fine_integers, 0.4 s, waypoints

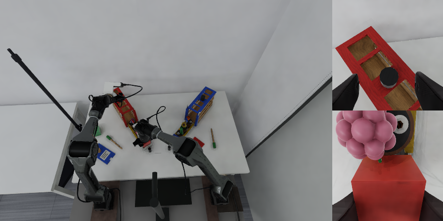R 288 86 51, 7 3 -100, 53 -84 1, 45. L 525 253 206, 71 -6 -70, -9 -100 0, 61. Camera -150 -37 1032, 56 -1 -83, -4 -100 -2
28820,8600,5109,-30036,-8715,-1133,4545,52461,25294,20590,28675,-1261,12022,6093

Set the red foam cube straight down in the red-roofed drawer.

28660,8370,5054,-30024,-8774,-1030,4440,52436,25284,20564,28743,-1259,11878,6042
